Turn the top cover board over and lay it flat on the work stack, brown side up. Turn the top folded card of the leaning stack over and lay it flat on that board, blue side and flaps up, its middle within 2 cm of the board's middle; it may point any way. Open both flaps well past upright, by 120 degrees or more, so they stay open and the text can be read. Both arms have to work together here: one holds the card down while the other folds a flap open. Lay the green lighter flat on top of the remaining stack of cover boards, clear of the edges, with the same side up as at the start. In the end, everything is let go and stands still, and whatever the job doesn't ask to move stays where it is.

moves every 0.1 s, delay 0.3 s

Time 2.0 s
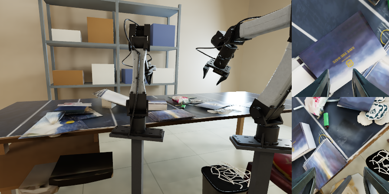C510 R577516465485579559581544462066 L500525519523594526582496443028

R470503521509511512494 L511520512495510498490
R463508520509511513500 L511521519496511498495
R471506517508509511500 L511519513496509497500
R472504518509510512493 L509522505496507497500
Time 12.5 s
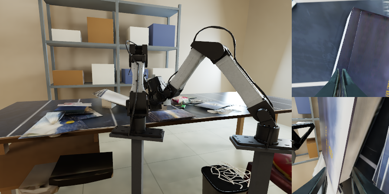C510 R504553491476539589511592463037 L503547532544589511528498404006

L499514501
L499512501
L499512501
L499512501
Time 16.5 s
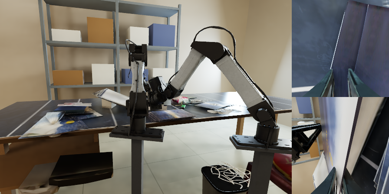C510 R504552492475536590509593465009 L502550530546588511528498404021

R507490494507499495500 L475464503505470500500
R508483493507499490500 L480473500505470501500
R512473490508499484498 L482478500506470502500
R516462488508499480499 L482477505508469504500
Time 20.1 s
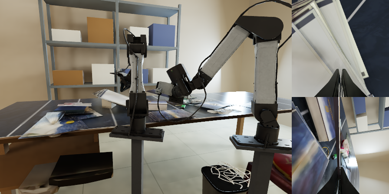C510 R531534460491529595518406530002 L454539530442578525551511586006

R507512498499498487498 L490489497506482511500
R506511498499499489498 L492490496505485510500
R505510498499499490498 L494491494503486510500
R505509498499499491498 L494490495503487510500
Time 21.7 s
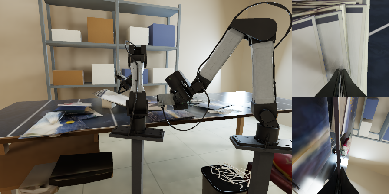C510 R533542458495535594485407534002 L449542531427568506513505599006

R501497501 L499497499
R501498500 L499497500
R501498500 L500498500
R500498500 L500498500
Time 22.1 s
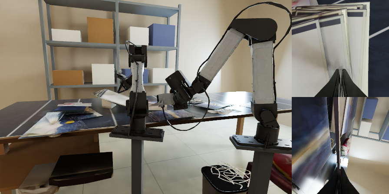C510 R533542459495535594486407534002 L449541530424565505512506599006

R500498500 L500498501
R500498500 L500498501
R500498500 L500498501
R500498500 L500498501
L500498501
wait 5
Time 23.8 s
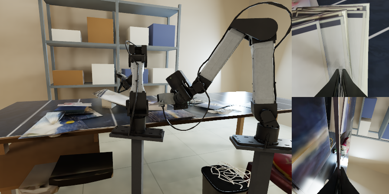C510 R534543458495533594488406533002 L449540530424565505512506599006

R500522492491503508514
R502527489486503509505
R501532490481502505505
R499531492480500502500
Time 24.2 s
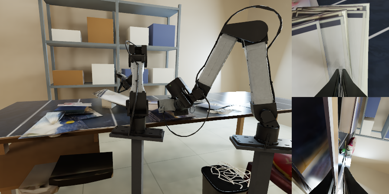C510 R535549457496536593492407535015 L449540530424565505512506599006

R500522488484499501500
R504517482489499500500
R511506478491501501500
R516496477493502504500
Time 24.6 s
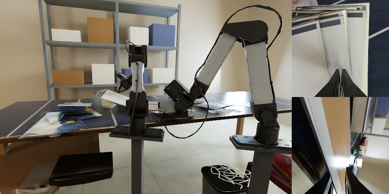C510 R535555455496547588497412547019 L449541530425565505512506599006

R522485485492506508505 L505500497
R526479494491509511505 L509500494
R523486498491508509500 L509500493
R520496507491510509500 L508505493499501500500
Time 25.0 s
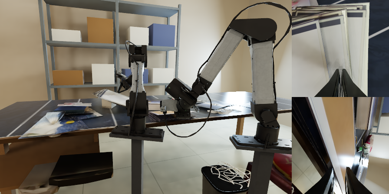C510 R537553451495552586502414552020 L449541530425565505512506599006

R515504514491512510500 L505511495498500500500
R511507523492515512505 L503516496497500500500
R506505528494517515505 L502518498496500500500
R503508530495517516505 L502518498496500500500
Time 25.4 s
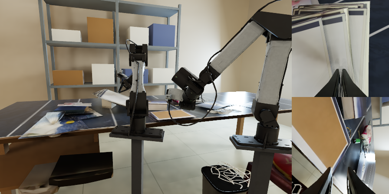C510 R544545452497554584520418553024 L451540529425566505513506599006

R503511529494517516500 L502518498497500500500
R503511529494517516500 L502518497497500500500
R502509530495518517500 L502518496497500500500
R502509530495518517500 L502517496496500500500
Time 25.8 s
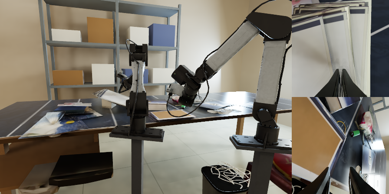C510 R547544463505556582545425548030 L451540529425566505513507599006

R503511530495518517500 L502514496
R504512530495518517506 L501513496499499500506
R504513530494518517506 L501513496500499500506
R504513529494518517505 L501512495500498500507
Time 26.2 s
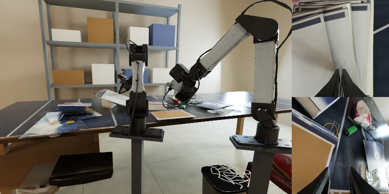C510 R549543473511558581565434539030 L451542528425566504513508599006

R504513529494518517500 L501508496502498500500
R504514528494518517500 L501508495503496500506
R505515528493518517500 L501508494503495500500
R505516528493519517500 L502508494503495500505
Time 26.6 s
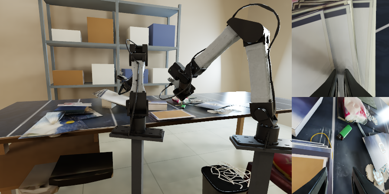C510 R550542484516561578582448524037 L451543528425566504512508599013

R506517528493519517500 L502508493503495500500
R505518527493519517506 L502508492503496500505
R506519526492518516506 L501508492502496500500
R506519525492518516505 L501508493502496500506
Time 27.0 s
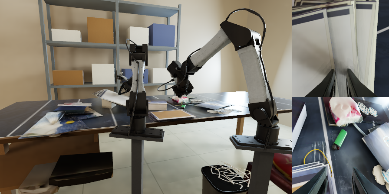C510 R552541496520564574593465506037 L451543527425566504508503600020

R506519525492519517500 L501508494502497500500
R506520525492519517500 L501507494
R506521524491518517500 L501506494
R505523513491513511500 L501506496
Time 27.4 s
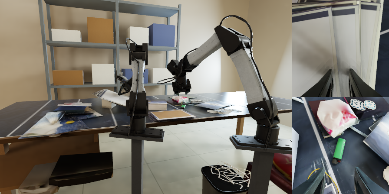C510 R554540508522569569597484484044 L451543526425566504504498600027

R505531505491508507500 L501506496
R503537500491505504500 L501506496
R503538502492503503500 L501506496
R501535503493502502500 L501506496
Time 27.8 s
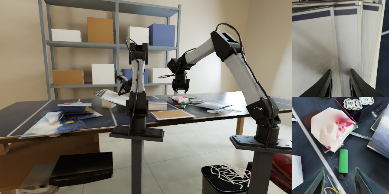C510 R555540516523572565595498469044 L451543526425566504504498600027

R502530504494501501500 L501506496
R501525505496500501500 L501506496
R500524504496499501500 L501505497
R499524504496499501500 L501505497
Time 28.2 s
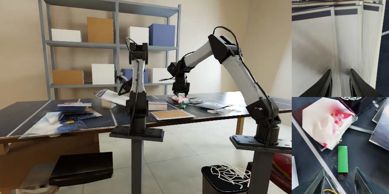C510 R556546517524575562594499465044 L451544526425566504503497600027

R500527504496499501500 L500505497
R500528503496499500500 L500505498
R500526502496499500500 L500504498
R500523501496499500500 L500504498
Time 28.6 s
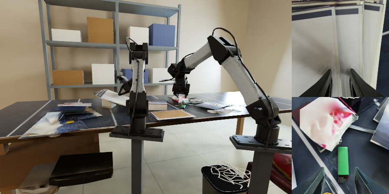C510 R556548518523575561594500465044 L451544525424565504503497600027

R501522500495499500500 L500504498
R501523499495499499500 L500504498
R501523499495499499500 L500504498
R501522498495499499500 L501504498
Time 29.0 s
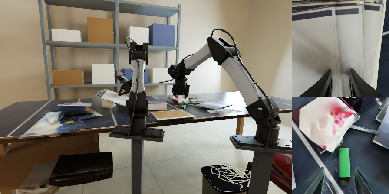C510 R556549519523575562593501464044 L451544525424565504503497600027

R501519498495499499500 L501504499
R500510499497499500500 L501504499
R500503500 L500504498
L501504499
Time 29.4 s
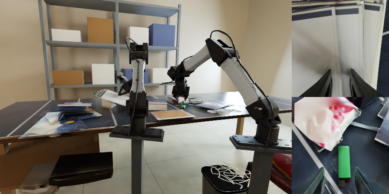C510 R557553518523576560593499464044 L451544525424565504503497600027

R500498500 L501504499
R500498500 L501503499
R500498500 L500503499
R500498500 L501503499
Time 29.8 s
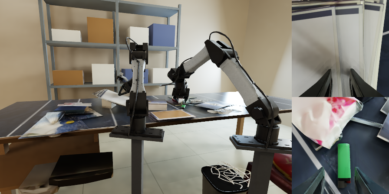C510 R557555518523578559594499465044 L451544525424565504503497600027

R500498500 L501503499
R500498500 L501503500
R500498500 L500503500
R500498500 L500503500
R500498500 L500502500
L500502500
L500502500
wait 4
R504505504 L500499500
R509512507 L500496500501500500500
R510519509 L500491501502500500500
R508526509 L500487501503500500500
R504533505 L500487504500503500490
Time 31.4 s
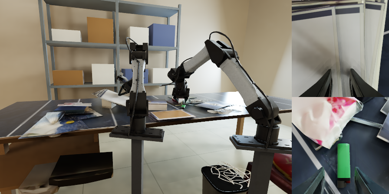C510 R557555518523578559594499465044 L451544525424565504503498600027

R500536501 L501488506497506501490
R499529498 L502488510496508501484
R499521498 L502489516496510501489
R499515499 L500493516498507502494
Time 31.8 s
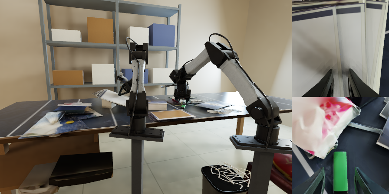C510 R560558522523577560593499464044 L452544524424565503504501600021

R500514499 L499498513499505502500
R500514498 L499502512501503502500
R501514497 L499506511502502502500
R501511497 L499506511503502502500
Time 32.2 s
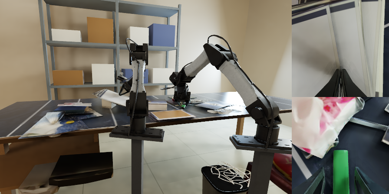C510 R560561522523577560594500465044 L452544524426567501511510599005

R500505499 L498506511503501501500
L499505511504501500500
L499505510504501500500
L500505510504501500500
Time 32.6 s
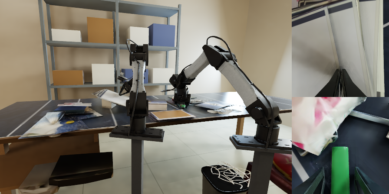C510 R560564521523578559594499465044 L452544524424565501512513598005

L500505509504501500500
L499505508504501500500
L499505507505500500507
L499505507506499499507
L499505505506499498508
L499505502506498498500
L499505501507496498505
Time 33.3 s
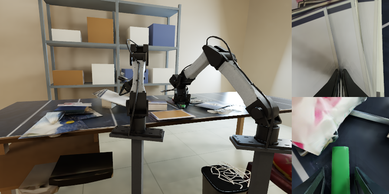C510 R560565521523578559594499465044 L452544525423564502513513598009

L499505499508495497500
L499505498508494497505
L499505496507494497500
L499506495506494497506
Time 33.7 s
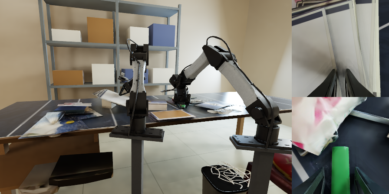C510 R560565521523578559594499465044 L453544526423563504512509599017

L499506494505495497500
L499506492504495496506
L499506491503495496500
L499506491502496496500
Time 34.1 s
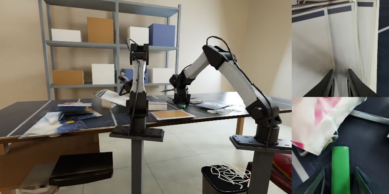C510 R560565521523578559594499465044 L453544526422563505508502600024

L499505491501497496500
L499505491500498496500
L499505492499498496500
L499505492499498496500
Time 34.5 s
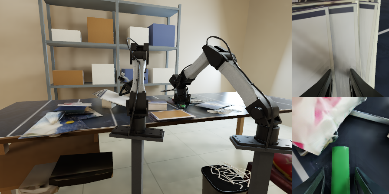C510 R560565521523578559594499465044 L453544526422562506506498600027

L499505492499498496500
L499505492498498496500
L499505492498498496500
L499505492498498496500
L499505492498498496500
R501499500500501500481 L499501496500499498500
R500499500500501500481 L500496500501500500500
R500499500500500500475 L500491500502500500500
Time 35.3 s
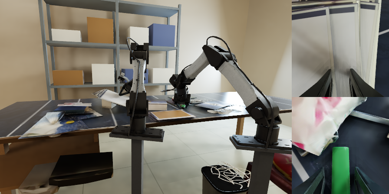C510 R560564521523578559594499465044 L453544526422562506506497600027

R501500499500500500485 L500487501503500500500
R501500499500500500489 L499487503500502499490
R501500499500500500489 L499488505496504499490
R499489497500500500489 L499488509494506498484
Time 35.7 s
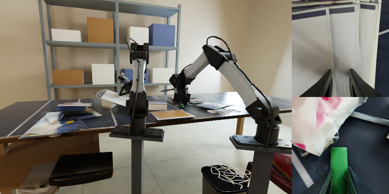C510 R560564521523578559594499465023 L453544526422562506506497600027

R496478494 L498488514494508499490
R493464491 L497487514499506500495
R491451489 L496487515504504500500
R489440490 L496487515507502501500
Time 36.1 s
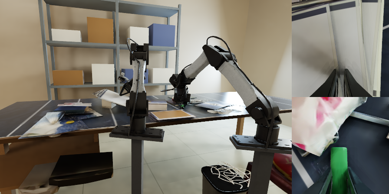C510 R560564521523578558594499465023 L454544524424565501510510599006

R482439493504494502490 L496487516509501501500
R479445494504488501490 L496487516509500501500
R476460495503481501490 L496487516510500501500
R472472497502475501490 L496487515509500501500
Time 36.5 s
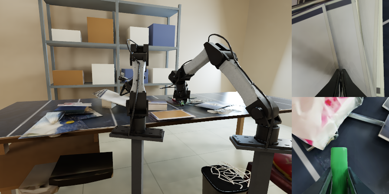C510 R557555519523579557594497466023 L454545524425566501513514598005

R469479497502472501490 L495488511507500502500
R466481499502470502490 L495488507505500503500
R463478500504469503490 L496490502503500503500
R461475501505468503490 L497491500
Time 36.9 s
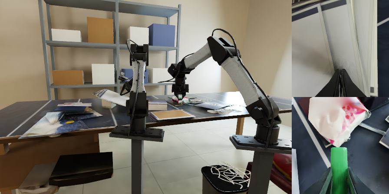C510 R553549518515579559598497480023 L454544527426567504514509599005

R461474501505468504490 L498492498
R460473501505467504490 L498492497
R460472501505467504490 L498492497
R460470502506467505490 L499493497
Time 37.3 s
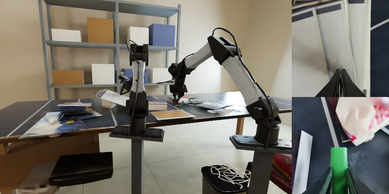C510 R546550517499581558600497506023 L453544529426567506514506599005

R459470503506468505490 L499494498
R460475502505468504490 L500495498
R455484499504473503490 L500495499
R451497494502479502490 L501496500
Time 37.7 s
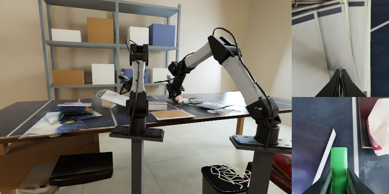C510 R537548517481581555594499534023 L453543529425566506514506599005

R459506490499485501490 L501497500
R459509488498490501490
R464504491499493501490
R467500495501496502490
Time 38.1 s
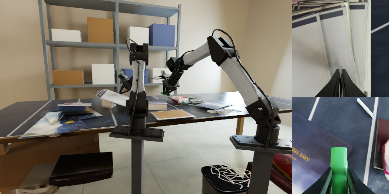C510 R527542519467578554585499553023 L452542528424565507514506599005

R471499495501498502490
R476499495
R480500497
R483499498
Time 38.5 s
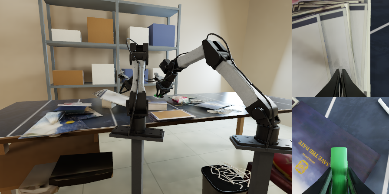C510 R515545515463579550580499560023 L452541528424565507514506599005

R485499499
R485499498
R485499498
R485499497
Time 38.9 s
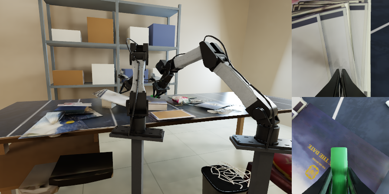C510 R511546515463579550580500560023 L452541528424565507514506599005

R487499497
R490498498
R492498499
R493497499
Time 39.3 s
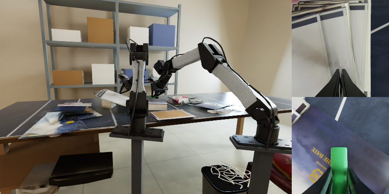C510 R509546515464579550580500559023 L452542528424565507514506599005

R493498499
R493498499
R493498499
R494498499
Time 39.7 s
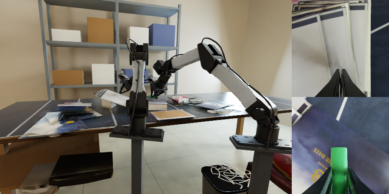C510 R508546514464579550581500559023 L452541528424565507514506599005

R497498500
R498499501
R500499501
R500499501
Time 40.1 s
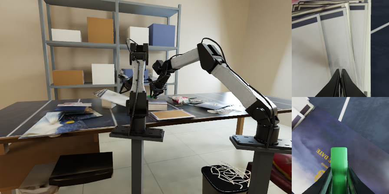C510 R507546514463578550580500559023 L452542528424565507514506599005

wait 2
L500504500499500500500
L500507500498500499500
L500509500
L500512499497500499500
L501515499496500500500
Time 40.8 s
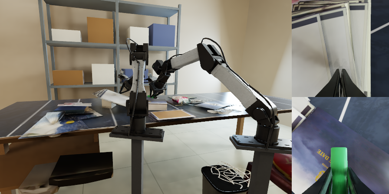C510 R507546514463578550580500560023 L452541528424565507514506599005

L501518499496500499500
L501518499495500499500
L500518499496500499500
L501518499496500499500
L501518499496500499500
L501517499496500499500
L501517499496500500500
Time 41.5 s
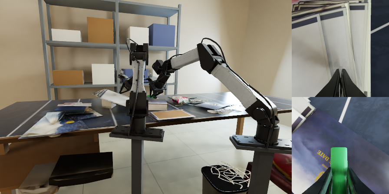C510 R506546514463578550580500560023 L452542528424565507514506599005

L501517499496500499500
L500514499496500499500
L500508500
L501505500
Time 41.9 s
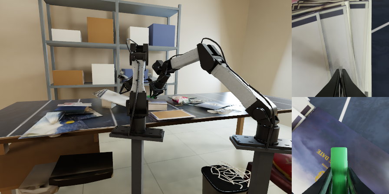C510 R507546514463578550580500560023 L452543528424565506514507599005

L501505500
L501505500
L501505500
L501505500
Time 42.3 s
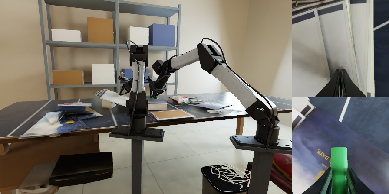C510 R507546514463578550580500560023 L452544528424565505514509599005

L501505500
L501505499
L500505498
L500505497500500499505
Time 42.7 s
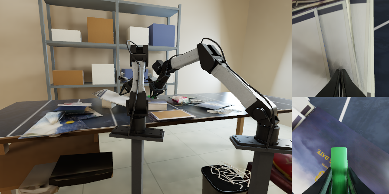C510 R507546514463578550580500560023 L452544528424565504514509599005

L500504497500500499505
L500505496501499499506
L500505496502498498500
L500505495503498498505
L500505495503497497500
L500505495505496497506
